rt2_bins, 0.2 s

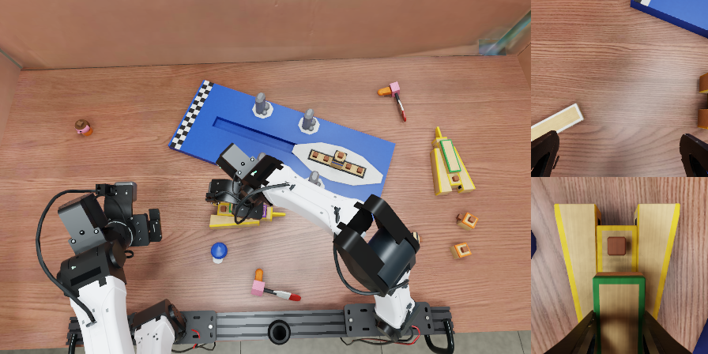R 276 83 66, 3 26 -96, 99 -11 0, 31. L 233 309 167, 57 1 -82, 1 -100 -1, 89. Camera 32 32 909, 36 -1 -93, -4 -100 0

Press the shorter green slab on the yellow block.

0 126 130 128 131 132 129 207 128 128 128 128 128 128 11
